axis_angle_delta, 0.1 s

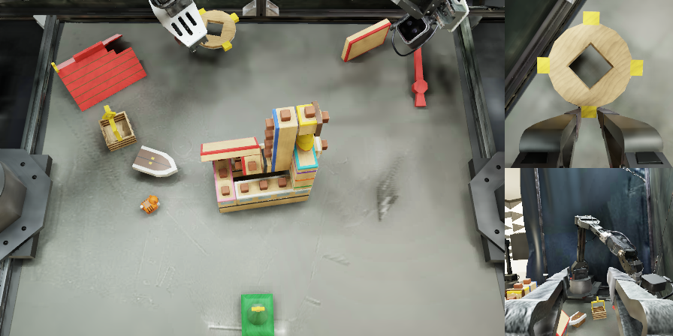R 257 -174 291, -24 92 31, 96 28 -9, 36. L 321 134 66, 18 -23 -96, -81 -58 -1, 15. Camera -267 12 839, 38 0 -92, 1 -100 0

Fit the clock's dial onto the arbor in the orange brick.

right position: 0.0 0.0 0.0; rotation: -0.10 0.93 0.35 0.2; gripper: 3.5
left position: -0.6 -1.2 0.9; rotation: -0.91 -0.14 -0.39 2.7; gripper: 0.0
